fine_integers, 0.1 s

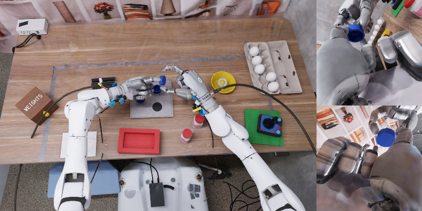R 540 -24 213, 29 89 -34, -91 14 -40, 55, tips -56 -131 233, -52 -197 234, -19 -137 131, 1 -142 128, 18 -151 119. L 539 -11 212, -29 -89 34, 31 -43 -85, 34, tips -80 143 222, -81 189 223, -42 139 132, -21 145 131, -2 149 119. Camera 102 24 1036, 37 -2 -93, -6 -100 0
53967,-2363,21271,-14694,12966,5472,5499,-5616,-13124,23331,-5242,-19700,23374,-1897,-13740,13120,70,-14201,12825,1809,-15063,11899,53870,-1130,21173,6351,16197,-24865,3362,-7954,14323,22160,-8091,18929,22258,-4167,13864,13156,-2071,14469,13141,-171,14921,11930

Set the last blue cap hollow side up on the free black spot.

53087,-5738,22202,-14612,13185,5464,5781,-5615,-13126,23331,-5241,-19696,23374,-1895,-13736,13126,70,-14201,12825,1809,-15063,11899,54472,837,20074,6949,16396,-24647,2409,-7954,14323,22160,-8090,18926,22257,-4167,13865,13154,-2071,14470,13140,-171,14921,11931
